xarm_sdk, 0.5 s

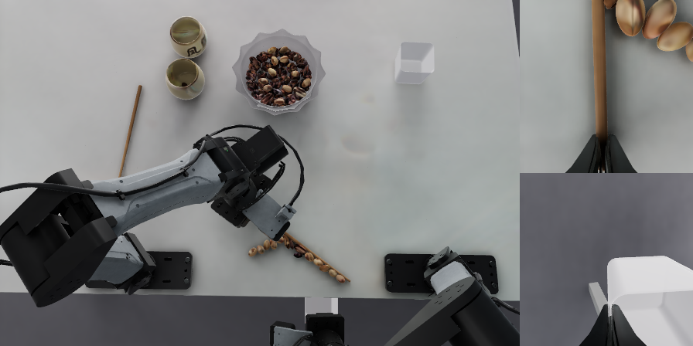R -102 -61 -67, 28 9 -96, 96 0 28, 2. L 118 67 17, -14 -17 -98, -81 59 2, 6. Camera -14 12 872, 23 5 -97, 1 -100 -4
right.set_servo_cartesian([-102.4, -61.2, -67.0, 163.7, -5.1, 91.5])
right.set_gripper_position(17)
left.set_servo_cartesian([118.0, 67.0, 16.5, 179.0, -12.7, -126.1])
left.set_gripper_position(56)

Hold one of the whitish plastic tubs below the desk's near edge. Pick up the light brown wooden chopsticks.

right.set_servo_cartesian([-102.5, -61.4, -67.1, 163.8, -5.0, 91.4])
right.set_gripper_position(0)
left.set_servo_cartesian([95.7, 78.7, 17.2, 179.5, -11.6, -125.8])
left.set_gripper_position(16)
